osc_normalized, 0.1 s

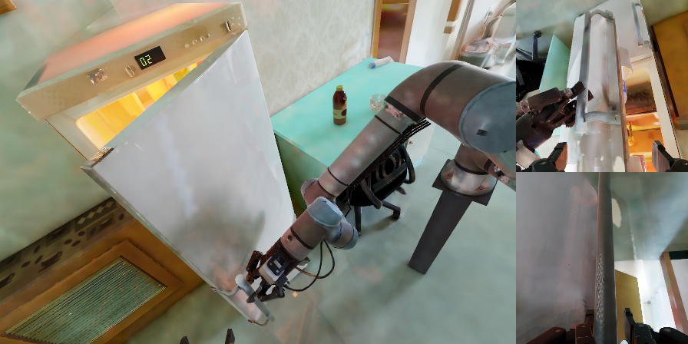R 295 361 172, 29 81 -50, -94 34 0, 33. L 243 472 303, 64 -57 -51, 67 75 0, 87. Camera 12 381 808, 62 -39 -68, -69 -67 -25

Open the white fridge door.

[-0.034, -0.019, 0.001, -0.005, 0.001, 0.016, 0.25, 0.000, 0.000, 0.000, 0.000, 0.000, 0.000, -0.99]
